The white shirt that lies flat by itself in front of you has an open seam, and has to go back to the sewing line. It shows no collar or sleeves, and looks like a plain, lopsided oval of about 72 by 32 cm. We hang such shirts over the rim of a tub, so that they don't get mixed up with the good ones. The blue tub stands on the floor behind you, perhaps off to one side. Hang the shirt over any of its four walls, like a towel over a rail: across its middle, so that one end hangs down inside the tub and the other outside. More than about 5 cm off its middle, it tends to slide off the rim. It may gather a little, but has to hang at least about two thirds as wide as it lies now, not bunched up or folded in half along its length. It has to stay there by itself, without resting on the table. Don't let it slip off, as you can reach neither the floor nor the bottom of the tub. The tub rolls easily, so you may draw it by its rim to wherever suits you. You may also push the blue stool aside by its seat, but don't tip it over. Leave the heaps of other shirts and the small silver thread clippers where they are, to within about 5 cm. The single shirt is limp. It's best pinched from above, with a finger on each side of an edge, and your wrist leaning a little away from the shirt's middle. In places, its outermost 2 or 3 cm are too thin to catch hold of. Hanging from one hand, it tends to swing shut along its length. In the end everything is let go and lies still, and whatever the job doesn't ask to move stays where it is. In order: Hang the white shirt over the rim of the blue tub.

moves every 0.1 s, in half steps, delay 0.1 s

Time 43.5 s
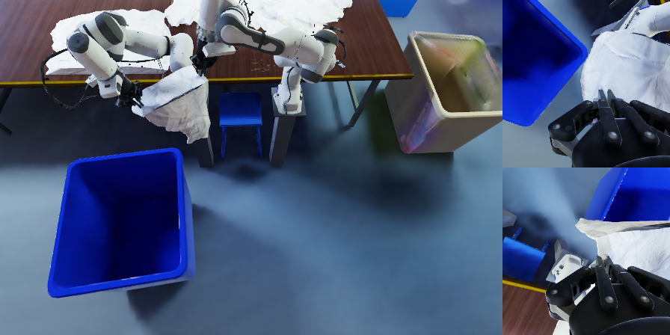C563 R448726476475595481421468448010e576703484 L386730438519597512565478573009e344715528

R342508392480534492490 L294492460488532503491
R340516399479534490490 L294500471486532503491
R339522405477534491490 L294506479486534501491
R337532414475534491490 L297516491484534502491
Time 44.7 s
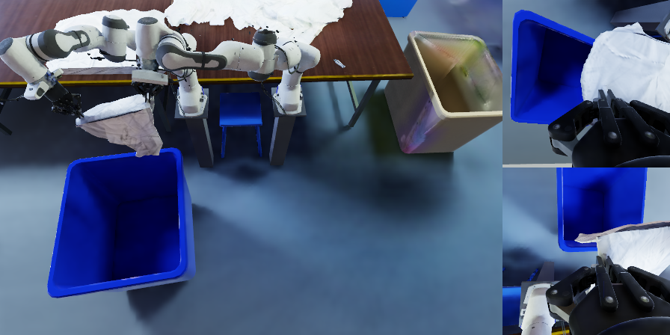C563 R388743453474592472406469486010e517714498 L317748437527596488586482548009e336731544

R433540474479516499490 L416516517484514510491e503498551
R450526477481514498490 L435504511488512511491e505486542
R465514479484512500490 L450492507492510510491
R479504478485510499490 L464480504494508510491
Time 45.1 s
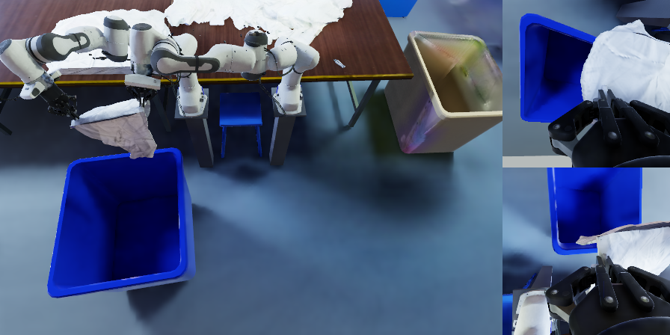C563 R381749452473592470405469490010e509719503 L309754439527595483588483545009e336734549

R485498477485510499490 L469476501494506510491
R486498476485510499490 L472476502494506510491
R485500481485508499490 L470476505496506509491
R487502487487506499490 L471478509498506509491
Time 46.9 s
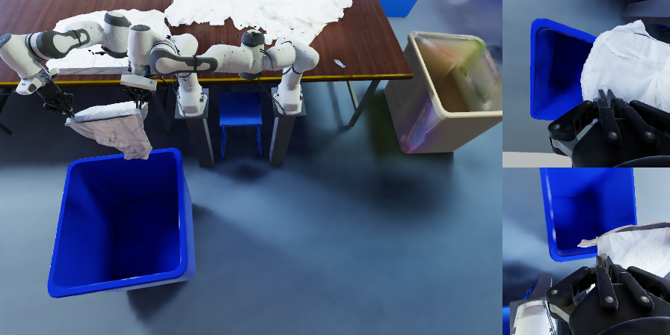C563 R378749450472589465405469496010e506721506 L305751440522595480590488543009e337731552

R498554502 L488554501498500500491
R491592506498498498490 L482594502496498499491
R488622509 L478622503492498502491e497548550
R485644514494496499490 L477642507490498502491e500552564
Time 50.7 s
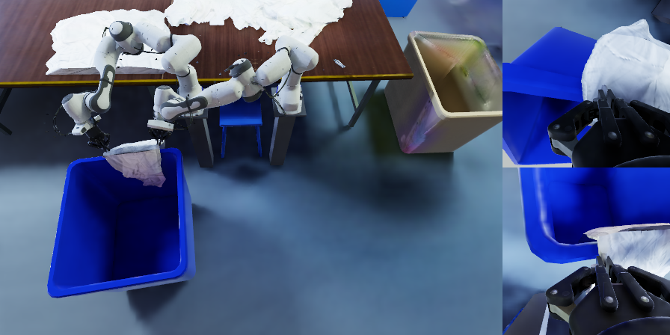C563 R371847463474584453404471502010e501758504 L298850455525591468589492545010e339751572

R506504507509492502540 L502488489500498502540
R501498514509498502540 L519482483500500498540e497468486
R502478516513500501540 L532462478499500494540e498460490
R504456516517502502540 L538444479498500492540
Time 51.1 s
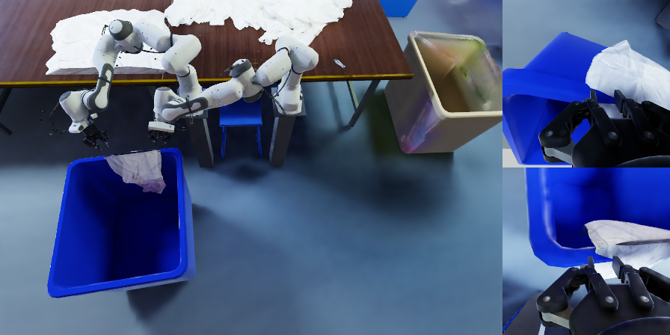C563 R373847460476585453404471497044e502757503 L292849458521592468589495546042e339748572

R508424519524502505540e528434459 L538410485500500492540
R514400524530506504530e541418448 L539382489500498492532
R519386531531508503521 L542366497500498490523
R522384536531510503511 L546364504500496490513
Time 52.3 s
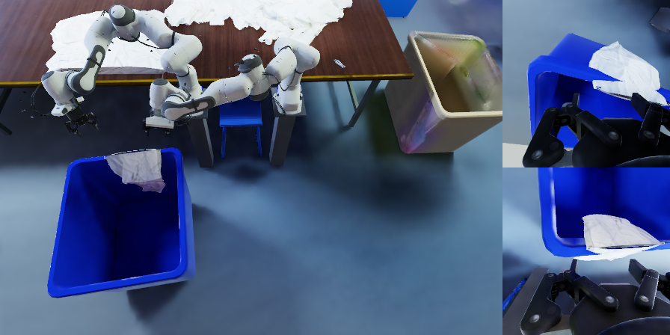C563 R376822459472592473406468488089e511742492 L286820462519593468589497545089e343732576

R502494526504506499500 L551494482498498490500
R504494516 L534494488498500492500
R504494507 L517496494
L505498497
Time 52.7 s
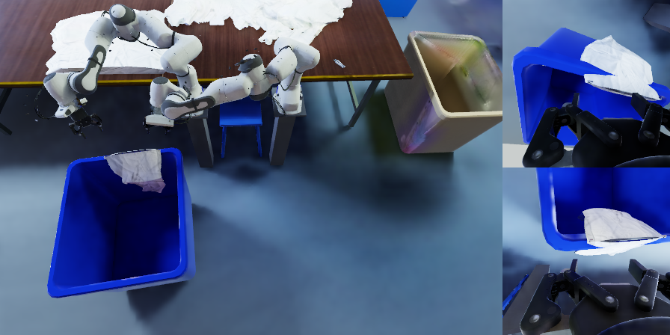C563 R376821463471593475406468490089e511741492 L293819460524592469588493547089e343732576

hold
L497502497
L499502496
L497502497
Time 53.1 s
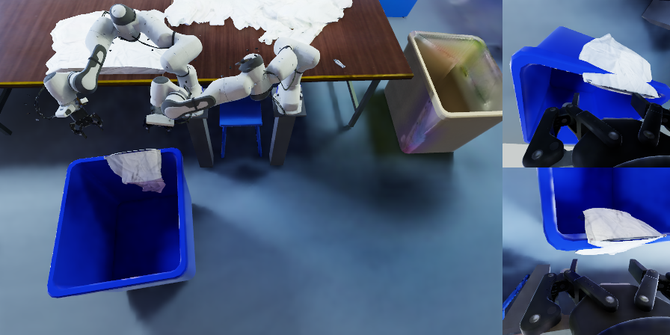C563 R377821463472593475406468491089e512740491 L294819460525591468588492546089e343732577

L497500497
L496500499
L494500499
L494500501
L494500501
L496500501
hold
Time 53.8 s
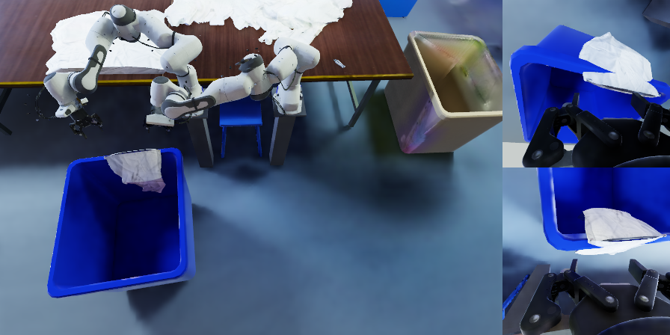C563 R377821463472593475406468491089e512740491 L294819459525591467588492546089e343733577

hold
hold
hold
hold
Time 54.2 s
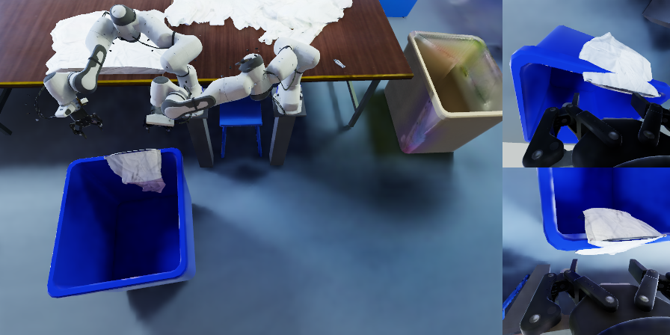C563 R377821463472593475406468491089e512740491 L294819459525591467588492546089e343733577

hold
hold
hold
hold
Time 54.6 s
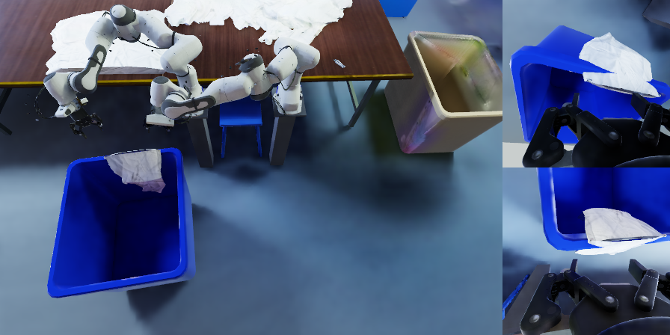C563 R377821463472593475406468491089e512740491 L294819459525591467588492546089e343733577

hold
hold
R498502498
hold
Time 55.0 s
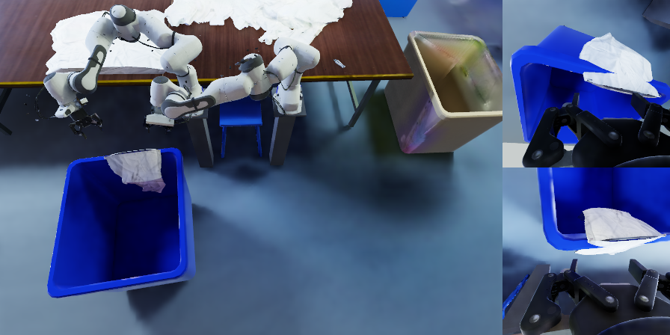C563 R377821463471593475406468491089e512740491 L294819459525591468588492546089e343733577

done
